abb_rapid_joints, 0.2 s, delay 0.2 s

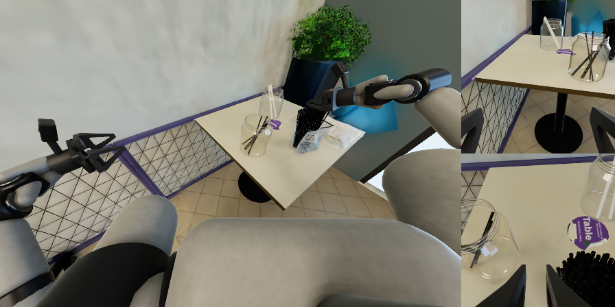R joints -11 71 18 -123 70 49 -28, 573 -261 268, 67 57 -49, 62 -78 -6, 16. L joints 33 38 76 -121 55 30 -82, 372 425 231, 75 -66 -6, -66 -75 1, 89. Torso joints 520. Base. Camera 65 58 498, 70 1 -72, 1 -100 0
T_ROB_R: MoveAbsJ [-11.5,71.0,18.0,-123.0,70.4,48.6,-27.7], vmax, fine, tool0;
T_ROB_R: g_MoveTo 16.1;
T_ROB_L: MoveAbsJ [33.4,37.9,76.5,-121.0,54.5,30.4,-81.6], vmax, fine, tool0;
T_ROB_L: g_MoveTo 89.1;
Set_torso [520.0];
Set_base [0.0,0.0,0.0];

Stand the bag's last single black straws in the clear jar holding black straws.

T_ROB_R: MoveAbsJ [-9.3,71.3,22.4,-118.8,70.5,50.5,-27.8], vmax, fine, tool0;
T_ROB_R: g_MoveTo 17.3;
T_ROB_L: g_MoveTo 89.0;
Set_base [-0.1,0.0,0.0];
